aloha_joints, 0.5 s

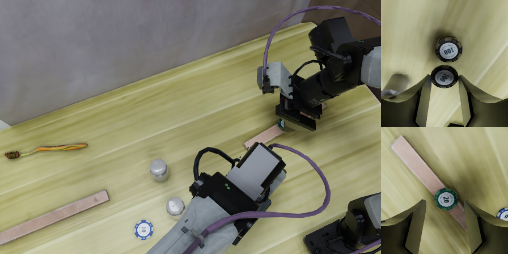R joints -10 87 51 -43 -27 -66, 275 -259 54, 25 42 -87, 85 -53 -1, 55. L joints -65 95 60 -39 1 2, 128 -25 55, 10 -26 -96, -93 -37 1, 39. Camera 56 80 702, 40 -18 -90, -41 -91 0
[-1.140, 1.650, 1.051, -0.689, 0.022, 0.041, 0.45, -0.180, 1.520, 0.883, -0.743, -0.479, -1.144, 0.63]

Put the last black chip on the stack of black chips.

[-1.151, 1.644, 1.050, -0.649, 0.006, 0.017, 0.30, -0.180, 1.520, 0.883, -0.743, -0.479, -1.144, 0.62]
